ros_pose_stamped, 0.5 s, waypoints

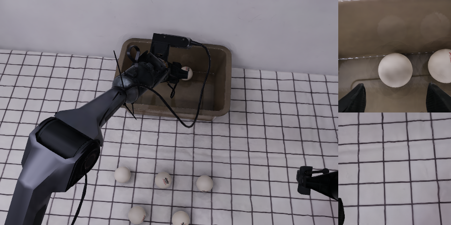R 274 -293 144, 49 1 -87, 1 -100 -1, 100. L 565 83 73, 60 -5 -80, -8 -100 0, 51. Camera 2 8 815, 50 5 -86, 11 -99 0
right_pose: {position: {x: 0.2736, y: -0.2925, z: 0.1437}, orientation: {x: -0.968, y: -0.004, z: -0.251, w: 0.004}}
right_gripper: {position: 0.1002}
left_pose: {position: {x: 0.5645, y: 0.0829, z: 0.0733}, orientation: {x: 0.947, y: -0.036, z: 0.319, w: 0.014}}
left_gripper: {position: 0.0507}

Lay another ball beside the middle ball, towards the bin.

right_pose: {position: {x: 0.2734, y: -0.2928, z: 0.1437}, orientation: {x: -0.968, y: -0.004, z: -0.251, w: 0.004}}
right_gripper: {position: 0.1003}
left_pose: {position: {x: 0.5970, y: 0.0838, z: 0.0272}, orientation: {x: 0.948, y: -0.036, z: 0.316, w: 0.014}}
left_gripper: {position: 0.0505}
